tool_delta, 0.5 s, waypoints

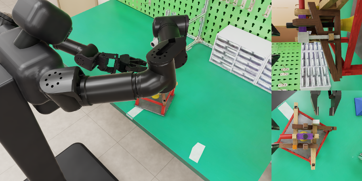R 124 773 867, -2 96 26, 100 1 4, 25. L 53 833 978, 98 21 6, -5 -4 100, 33. Camera 1057, 1 72 69, 100 -1 0

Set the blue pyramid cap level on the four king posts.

R500500500500500500501 L569672428496539502501
